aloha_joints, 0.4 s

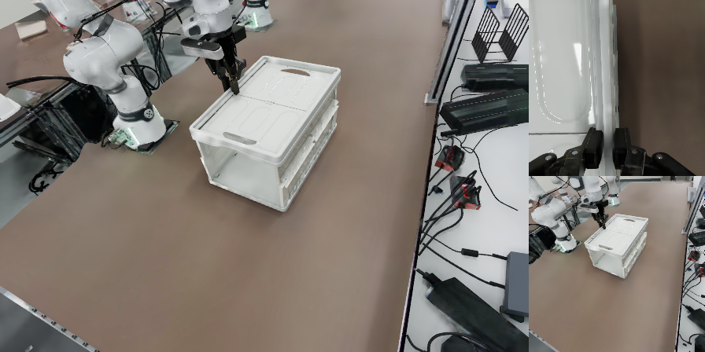R joints -12 -27 23 -149 12 123 98, 388 76 234, 0 -1 -100, -100 9 0, 10. Camera 880 -605 744, -35 56 -75, 90 41 -12
[-0.212, -0.470, 0.396, -2.598, 0.201, 2.155, 1.710, 0.16]

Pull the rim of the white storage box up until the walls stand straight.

[-0.212, -0.469, 0.392, -2.590, 0.202, 2.150, 1.705, 0.00]
